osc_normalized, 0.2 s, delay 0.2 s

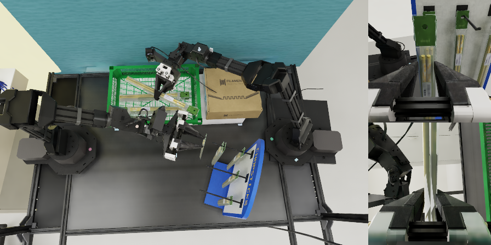R 127 83 232, -84 52 -13, 11 -8 -99, 9. L -59 -58 288, -31 -95 0, -95 31 -1, 21. Camera -251 1 1032, 33 -1 -95, -4 -100 0

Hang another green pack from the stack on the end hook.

[0.000, 0.000, 0.000, 0.000, 0.000, 0.000, 0.82, 0.000, 0.004, 0.001, 0.000, 0.000, 0.000, 1.00]
